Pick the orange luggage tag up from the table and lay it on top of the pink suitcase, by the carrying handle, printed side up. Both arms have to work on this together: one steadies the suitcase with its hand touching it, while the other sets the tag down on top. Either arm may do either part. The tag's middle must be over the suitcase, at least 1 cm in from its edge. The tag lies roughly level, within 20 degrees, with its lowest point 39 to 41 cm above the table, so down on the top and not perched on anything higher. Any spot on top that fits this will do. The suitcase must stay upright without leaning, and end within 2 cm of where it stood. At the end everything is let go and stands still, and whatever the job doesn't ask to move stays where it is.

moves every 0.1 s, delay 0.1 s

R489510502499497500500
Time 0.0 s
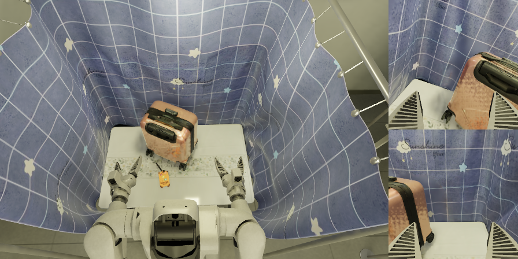C559 R550781377495536593600502505119e537741215 L422781375496536593594470516119e443740212

R479520504498494500500
R468531506498492499500
R462537508498490499500
R459539509498489499500
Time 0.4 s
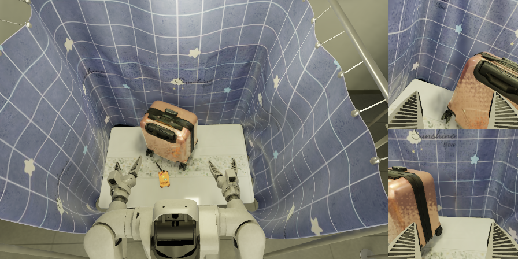C559 R538793378485539591599503515119e541746217 L422781375496536593594470516119e443740212

R456540510499489499500
R455541511499490499500
R455541511499490498500
R456540511500490498500
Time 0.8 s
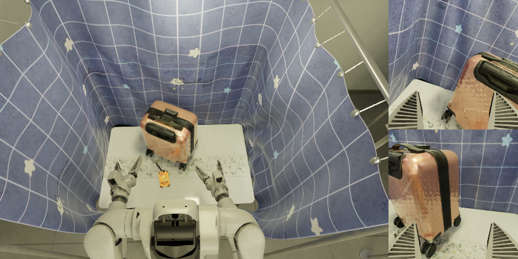C559 R519811381473542586596502529119e545755224 L422781375496536593594470516119e443740212

R457541511500490499500
R456541510500491499500
R456541511501492499500
R457541511501492499500
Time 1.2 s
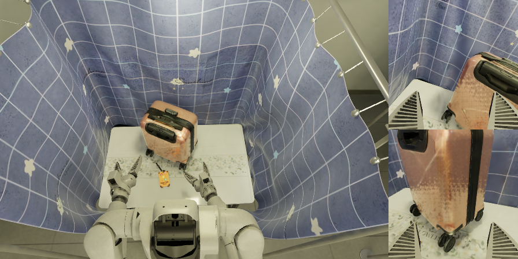C559 R500829383462543582591502542119e546764233 L422781375496536593594470516119e443740212

R458541511501493499500
R458540512502493499500
R457540512502494499500
R457539512502495500500
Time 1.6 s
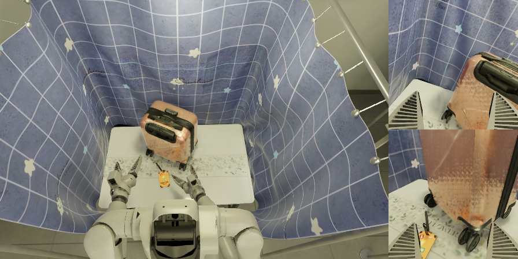C559 R480849385453543577586501551119e541772246 L422781375496536593594470516119e443740212

R457539512502495500500
R462535512502495500500
R466529511502496500500
R473522510502497500500
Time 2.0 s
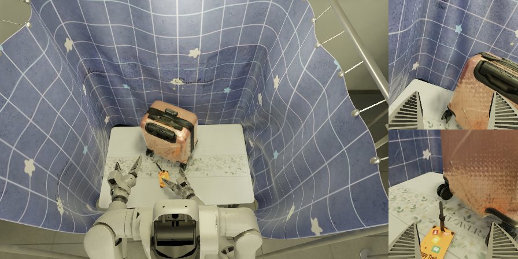C559 R466863387449542575583501556119e536777258 L422781375496536593594470516119e443740212

R476517508502498501500
R487508507
R495500505
R499497503
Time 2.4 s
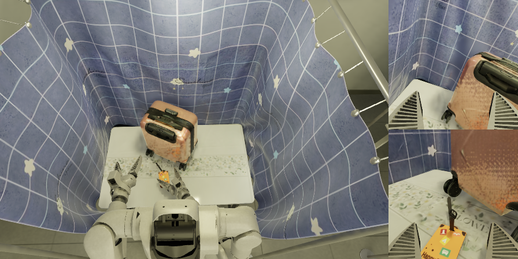C559 R461868389447541574582501558119e533778265 L422781375496536593594470516119e443740212

R499498502
R499498502
R499498502
R499498501
hold
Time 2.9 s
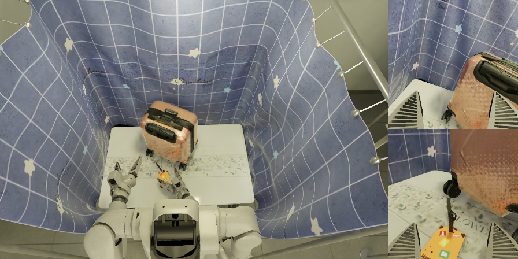C559 R460868389447541574582501558119e532779266 L422781375496536593594470516119e443740212

hold
R493505508500500500460
R486511515500500500460
R485511517500500500460
R487509516501500500460
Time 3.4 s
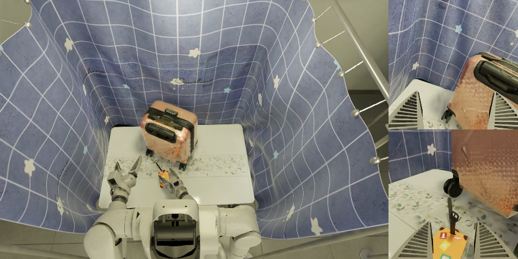C559 R456871393447541574582501558064e529779272 L422781375496536593594470516119e443740212

R492505511501500500460
R496502507500500500461
R498501503500500500475
R499501501500500500493
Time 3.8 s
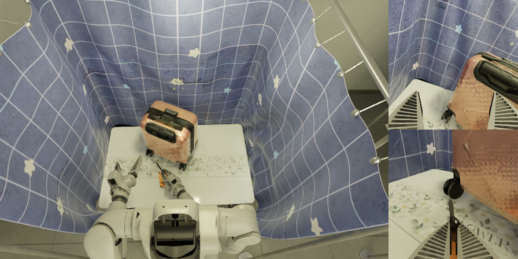C559 R454873396447540575582500558008e527779277 L422781375496536593594470516119e443740212

R500501500500500500493
R500501499500500500493
hold
hold
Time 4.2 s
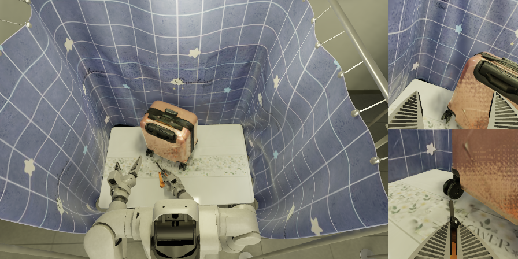C559 R454873396447540575582500558008e527779277 L422781375496536593594470516119e443741212

hold
R500488498 L503498507500501501460
R499476497 L505496513501502502460
R503464492500498500493 L507492519502503502460e471523513
R506457490 L508492521501504503460e465526516
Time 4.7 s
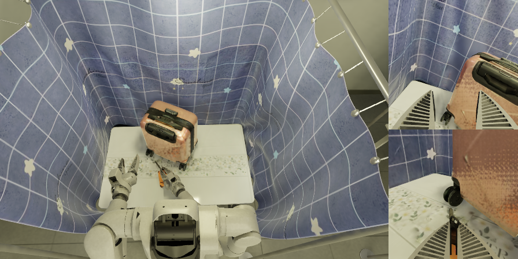C559 R453862396446539574581500559008e529778270 L423779379497535593595471514064e439747216

R514449490501497501493 L512493524501505504460
R519443489502496502493 L513490528502505503468
R526442490503495502493 L513489531502505504482e475536536
R528443490503493503493 L512489533502505505500e474535541
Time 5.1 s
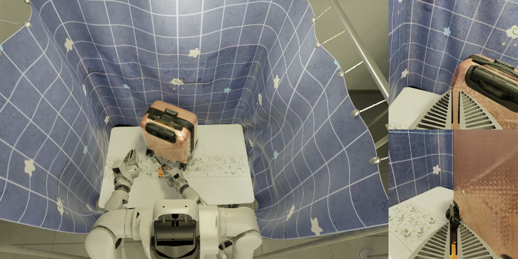C559 R461836394440534572577500564008e539777256 L428776391502535594597477506003e428760228

R531445491503493504493 L514489534503506505505
R532445492504493504493 L513490535503506504505
R531444492504494504493 L513491534503505504500
R530443492504496504493 L512491534503505504500
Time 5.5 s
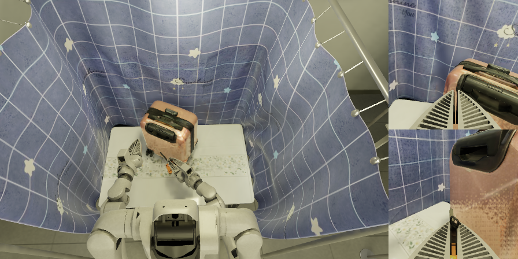C559 R474812392432526569571500570008e549775250 L433773404508532595598482498004e420771245

R526441492504499504493 L511493534502505505500
R522440492503502504493 L512493535502505505500
R519439493503506504493 L512494535503505504500
R517437493503509504493 L511495535503505504500
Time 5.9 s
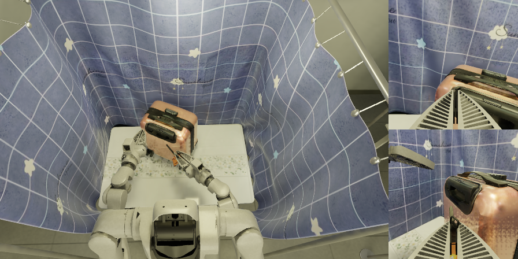C559 R483790391434520572574499568008e552771244 L438772416512530595599488491004e415776260

R515436496503514503493 L511496533503505505500
R514436498503517502493 L510496532503504505500
R512437508503517503493 L509497529503504504500
R512439519502516503493 L508497526502504503500
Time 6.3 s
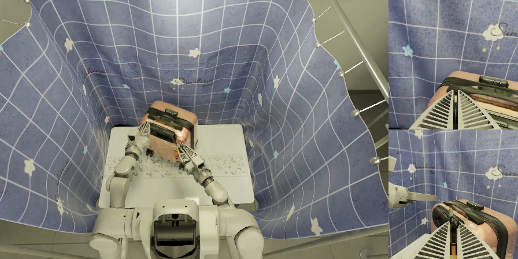C559 R487764392450514586587500550008e545768239 L442771428517528595599494484004e410778273

R511446535502513502493 L507498523502503503500
R511451548503510501493 L507497521502502503500
R507462550503505500493 L506498517502502502500
R504471546502502501493 L505498515501502502500
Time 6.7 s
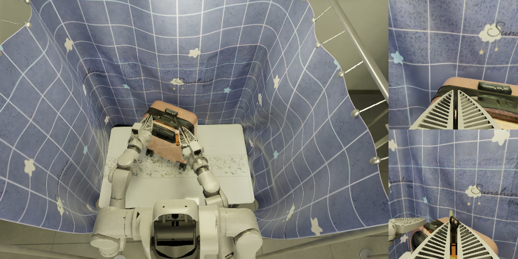C559 R490747408463512592593500538008e534775255 L445771436519526595598498481004e407778281

R503482538 L504500513501502502500
R502487532 L504500512
R500493517 L502500507
R497496505 L500499503
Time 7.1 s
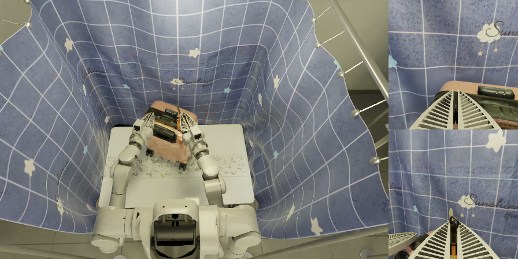C559 R491742420464511593593500536008e528779273 L447771440521526594598499479004e406777285

R497499500
R498500499
R498500499
R498500499
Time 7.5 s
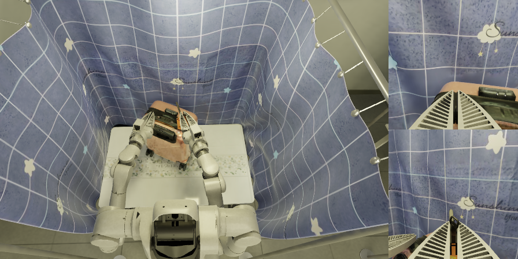C559 R491742420464511593593500536008e528779275 L446771441520526594598499479004e406777285

hold
hold
hold
R500501503 L501507500499501500500
R499503506 L501513500
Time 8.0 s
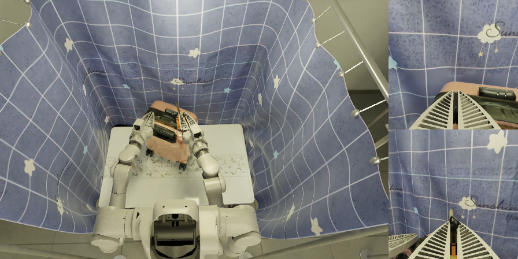C559 R491742420463511592593501537008e528779275 L447772441521526594598499478004e406777285

R499504509499500499493 L500514500
R499504512 L500514499499500501500
R500507516498500499493 L500511499
R499509519 L500511499
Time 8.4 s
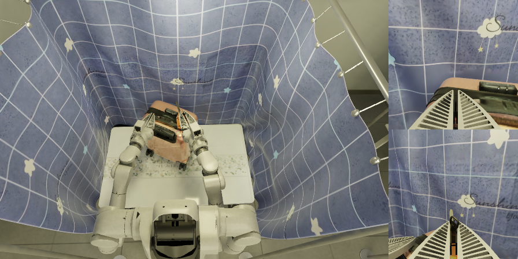C559 R491745425463514592593500537008e527779280 L447775441521526594598500478004e406777284

R498512525497500499493 L499510498
R498515530496500498493 L499510498
R499517532496501498493 L499510498
R499518532496501499493 L499510497
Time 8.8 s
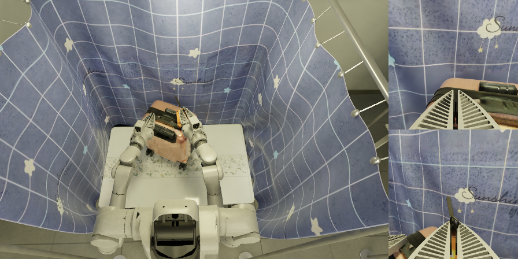C559 R490753437465521591593500536008e525779291 L447775441521525594598500478004e406777284

R500522530495500499493 L499510497
R501524528496500498493 L499510498
R502525521496500498493 L499510498
R503525516496500498493 L499510498
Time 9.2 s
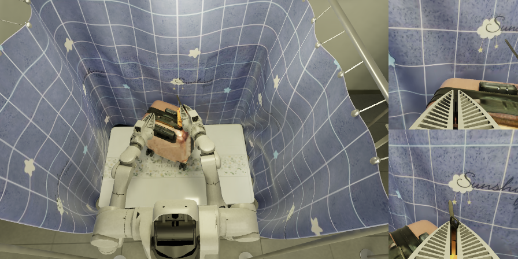C559 R491763446465527590593500536008e525778297 L447775441521525594598500478004e406777284

R503521510497501499493 L499510498
R503517506498501499493 L499510498
R503509503 L499510497
R502504501 L499510497
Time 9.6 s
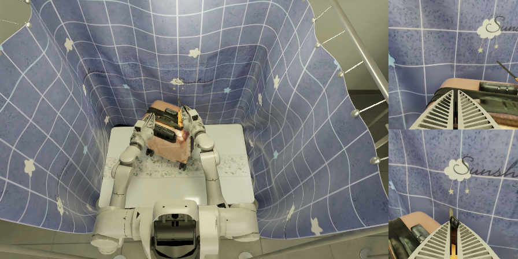C559 R491769449466530589593500535008e525777299 L447775441521525594598500478004e406777284

R502501501 L499510498
R502502501 L499510498
R501502500 L499510498
L499510498
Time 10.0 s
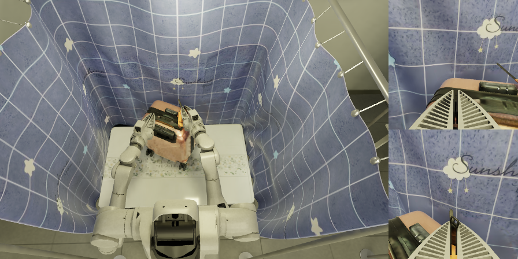C559 R492770449466530589594500535008e525777299 L447775441521525594598500478004e406777284

L499510498
L499510498
L499510498
L499510498
L499510498
L499510498
L499510498
R500499500500499500540 L499510498
R500499500500499500540 L499510498
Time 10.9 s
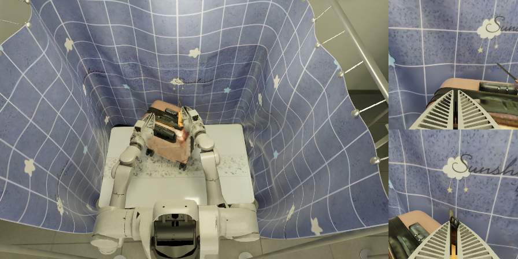C559 R492770449466530589594500535030e525777299 L447775441521525594598500478004e406777284

R501499499500500500536 L499510498
R501498499500500500513 L499510498
R502498495500500500505 L499510498
R503497490 L499510498
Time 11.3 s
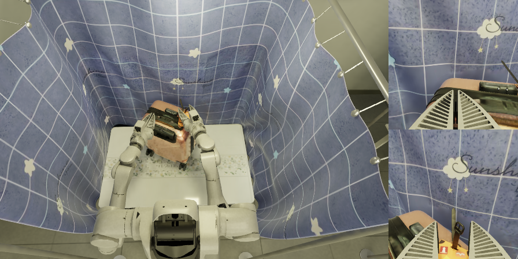C559 R492769449466530589594500535054e526778298 L447775441521525594598500478004e406777284

R505496484501500500500 L499503498
R506495481 L499497498
R508493476501500501500 L497493488499500499500
R509491472502500501500 L496488479501500499500
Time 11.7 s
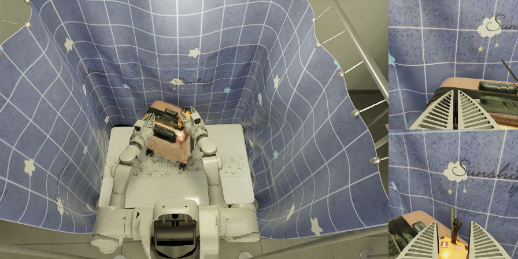C559 R495765442466528590594501535054e527779293 L446773440521526594598500479004e405777282

R510491472e511505475 L495492469502500499500
R510491473502499500500e511504477 L494496463502500499500
R506495484 L495499464
R502500494 L496500467501501499500
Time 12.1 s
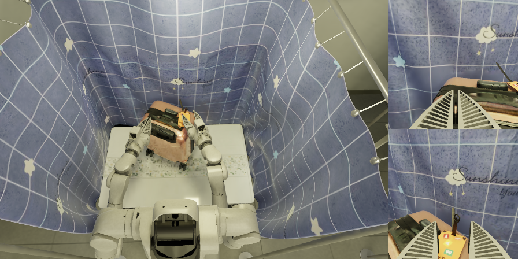C559 R498762432465525590593500536054e530780286 L443770427520523595598500479004e405776270

L498500481
L501502492
L502500498
L501499499
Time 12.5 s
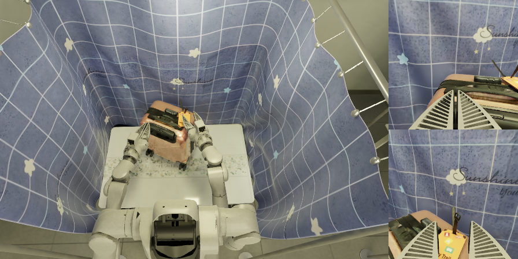C559 R498762432465525590593500536054e530780285 L442770423521523595598500479004e404774263

hold
hold
hold
hold
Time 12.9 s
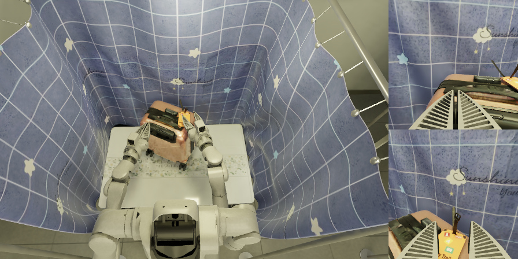C559 R498762432465525590593500536054e530780285 L442770423521523595598500478004e404774263

hold
hold
hold
hold
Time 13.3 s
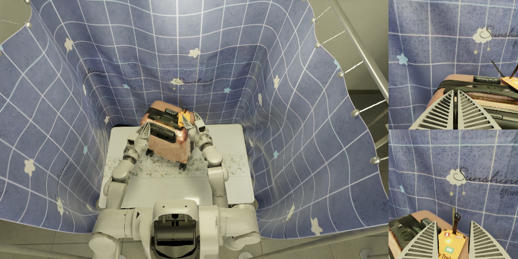C559 R498762432465525590593500536054e530780285 L442770422521523595598500478004e404774263

hold
hold
hold
hold
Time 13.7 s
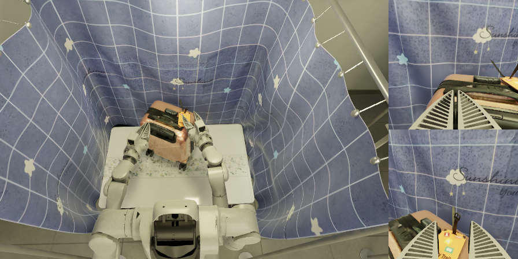C559 R498762432465525590593500536054e530780285 L442770422521523595598500478004e404774263

done
